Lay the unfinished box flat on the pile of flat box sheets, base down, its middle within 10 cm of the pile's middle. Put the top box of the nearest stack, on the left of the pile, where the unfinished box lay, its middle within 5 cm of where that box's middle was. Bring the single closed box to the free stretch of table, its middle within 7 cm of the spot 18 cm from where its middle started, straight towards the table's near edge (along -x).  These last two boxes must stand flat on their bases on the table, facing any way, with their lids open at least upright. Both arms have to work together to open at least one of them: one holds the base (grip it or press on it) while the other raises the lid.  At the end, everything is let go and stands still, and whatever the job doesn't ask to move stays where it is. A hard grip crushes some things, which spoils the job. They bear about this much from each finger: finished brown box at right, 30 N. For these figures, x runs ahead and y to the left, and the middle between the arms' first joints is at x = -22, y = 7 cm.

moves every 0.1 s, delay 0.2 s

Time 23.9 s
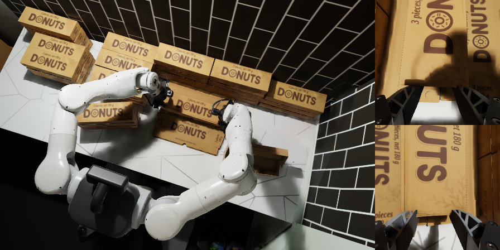C577 R548838330485596524530482593045e547729252 L480839350534594490472500404045e396746321

R494508500e496501508 L502504498
R500502498e497498505 L496499500
R506499497 L490498502
R513499497 L486498506
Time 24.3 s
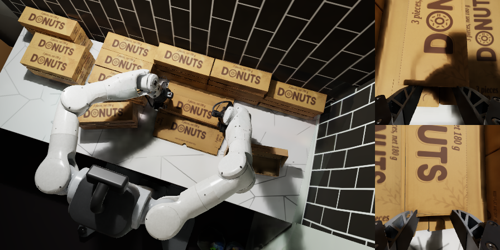C577 R548843329483596524530482594045e546732253 L480843350535593489471500404045e396748321

R511500497 L489499505
R505501497 L496499503e495504500
Le497505500
hold
